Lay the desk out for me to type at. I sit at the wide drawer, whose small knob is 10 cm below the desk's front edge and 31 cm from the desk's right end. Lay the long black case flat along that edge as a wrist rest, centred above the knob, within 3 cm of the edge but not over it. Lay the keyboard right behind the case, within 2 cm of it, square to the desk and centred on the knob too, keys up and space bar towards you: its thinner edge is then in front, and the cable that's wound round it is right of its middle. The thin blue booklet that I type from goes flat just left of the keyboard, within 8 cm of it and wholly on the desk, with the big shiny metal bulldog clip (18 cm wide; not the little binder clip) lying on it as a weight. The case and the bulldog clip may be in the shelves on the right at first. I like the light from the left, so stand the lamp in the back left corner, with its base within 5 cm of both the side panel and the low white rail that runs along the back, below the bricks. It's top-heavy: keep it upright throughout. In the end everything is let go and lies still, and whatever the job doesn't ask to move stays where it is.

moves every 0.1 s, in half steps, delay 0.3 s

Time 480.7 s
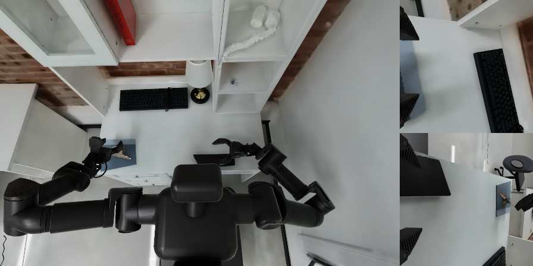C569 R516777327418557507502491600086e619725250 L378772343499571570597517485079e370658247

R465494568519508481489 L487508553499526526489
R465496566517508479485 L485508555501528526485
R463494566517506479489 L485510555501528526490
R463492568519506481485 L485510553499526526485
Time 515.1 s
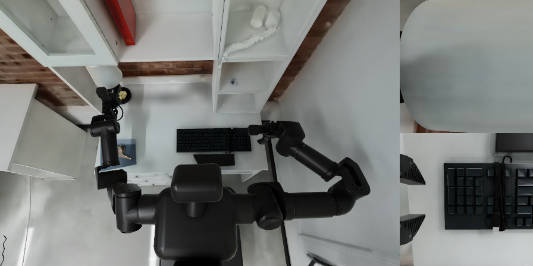C569 R585771347493599515499485599048e632687264 L371757428478534592597500523026e400739284

L502506498
L502506498
L502506498
L502506498
L502506498
L502506498
L500506500
L500506500
L500506500
L500506498500500498540
L500506498500500498540
L500504498500500500540
L498494502500500500540
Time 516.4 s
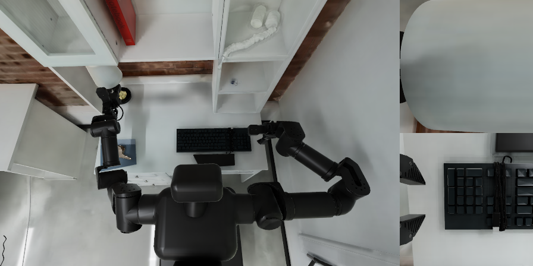C569 R585771347493599515499485599048e632687264 L371757428478533592597500523028e401739284

L500490496502500500540
L502486492502500500533
L501484480502500500520
L501480474502500500508
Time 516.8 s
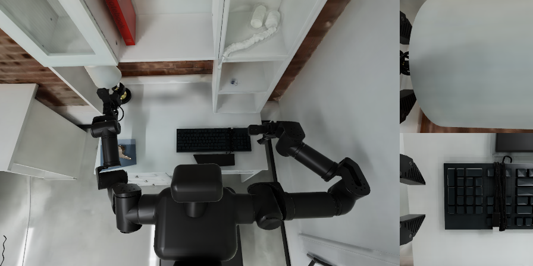C569 R585771347493599515499485599048e632687264 L372759427478535591597500523077e401740283

L501482478
L501482482
L499484484
L497486486
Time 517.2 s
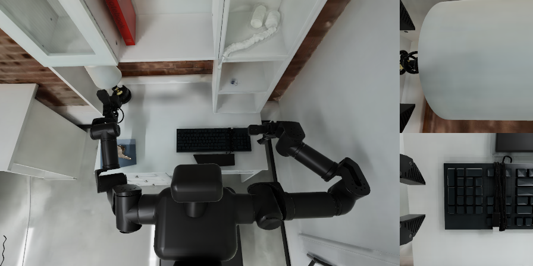C569 R585771347493599515499485599048e632687264 L373757424479535591597500523104e400741279

L497486488
L499486490
L497486490
L499488490
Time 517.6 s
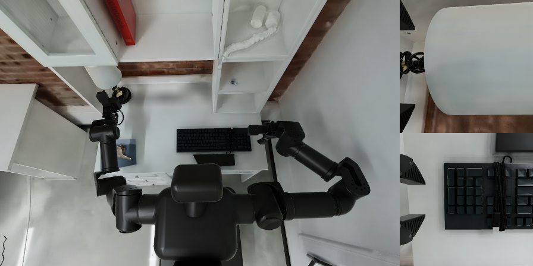C569 R585771347493599515499485599048e632687264 L374756421479535591597500523104e399742276

L498488492
L498488496
L496490500
L496490500
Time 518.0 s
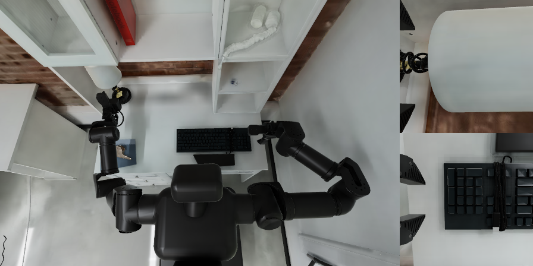C569 R585771347493599515499485599048e632687264 L374756418479535591597500523104e399743274

L496490500
L496490500
L494492500
L494492500
L496494502
L498494502
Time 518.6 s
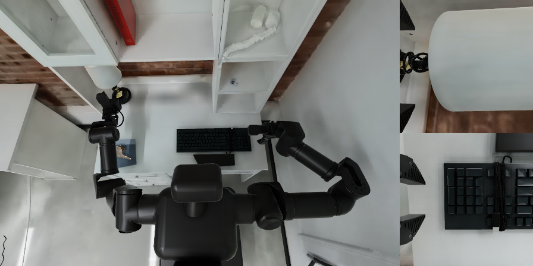C569 R585771347493599515499485599048e632687264 L374755418479534591597500523104e398743274

L498494502
L500492502
L500492502
L500492502
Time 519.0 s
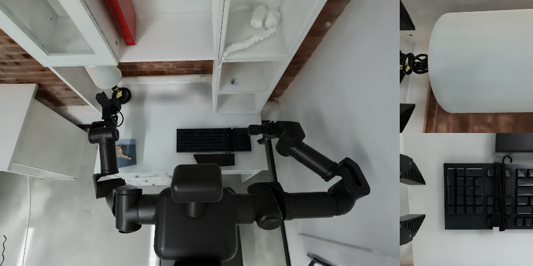C569 R585771347493599515499485599048e632687264 L374755418479534591597500523104e398743274

L500492502
L500492502
L498494502
L498494502
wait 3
L501498490
L503500482
L506504460
L509506441496502502500
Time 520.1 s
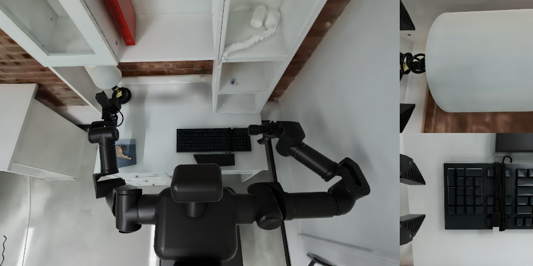C569 R585771347493599515499485599048e632687264 L374754418479534592597500523104e398743273

L507508434492508504500
L505508432488512507500
L497510434485516511500
L495510436483522513500
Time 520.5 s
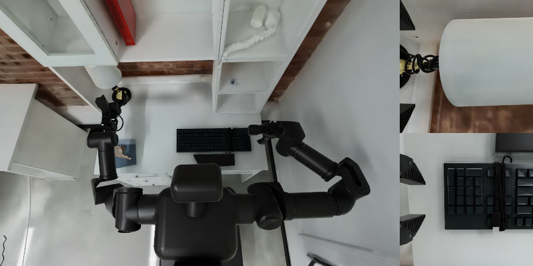C569 R585771347493599515499485599048e632687264 L376754410480535592598501521104e396744266

L489510436479524515500
L489514434477524517500
L489514436477526517500
L489516436475526517500
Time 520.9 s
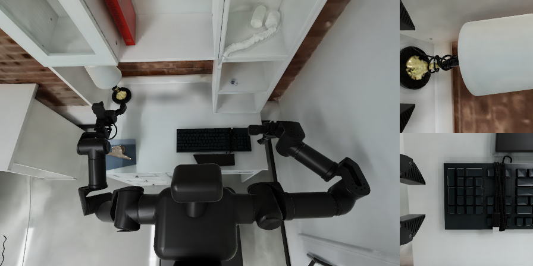C569 R585771347493599515499485599048e632687264 L376756397490544589599509507104e388739256

L485514437475526517500
L487514437477526517500
L485516437477526515500
L487516437475526515500
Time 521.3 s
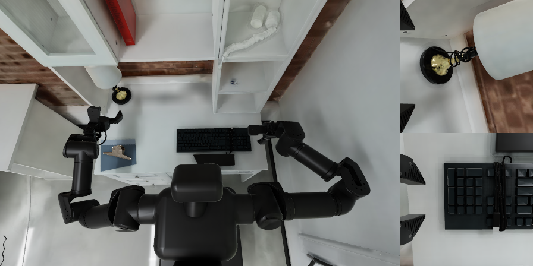C569 R585771347493599515499485599048e632687264 L374758385500558582597520485104e377726248

L483516439475526517500
L483518439477526517500
L477522441477526515500
L473524443475526515500
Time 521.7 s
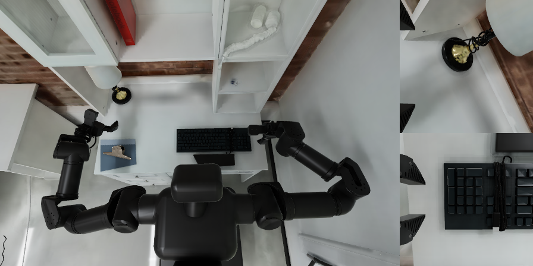C569 R585771347493599515499485599048e632687264 L372760372508571570589526463104e371714244

L469524445477526517500
L469526445477526515500
L469528445475526515494
L467526448475526515494
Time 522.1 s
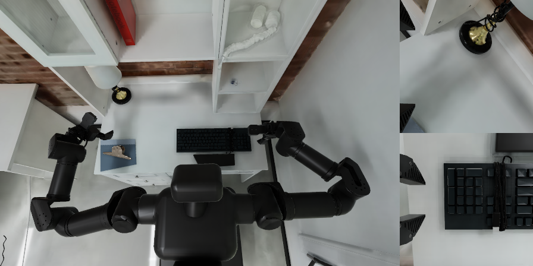C569 R585771347493599515499485599048e632687264 L368763361512583555576528442104e368706242

L469526447477526515493
L467526446477524515495
L467524446477526515500
L467524448477526515500
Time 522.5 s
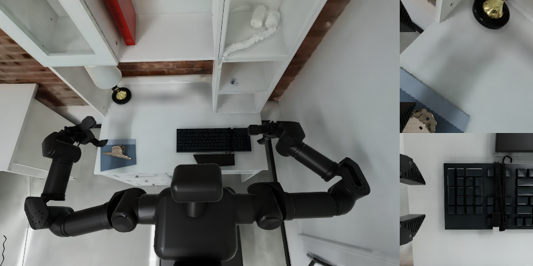C569 R585771347493599515499485599048e632687264 L362768350511592538559524423100e367702243

L467524448475526515500
L469524447475526515500
L469528449479524515494
L469532449479522513494
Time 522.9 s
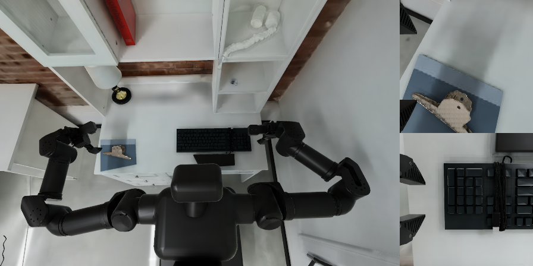C569 R585771347493599515499485599048e632687264 L356773339506598520541516410096e366699244

L476536453483518511494
L480536461486512509500
L486532467490508505500
L489528479494506502500
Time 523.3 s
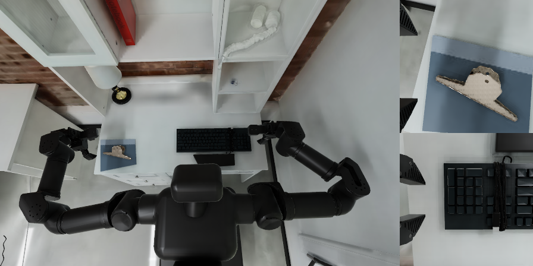C569 R585771347493599515499485599048e632687264 L350777330498600506524506403092e366697246

L491526484
L493524486
L495522486
L495518488
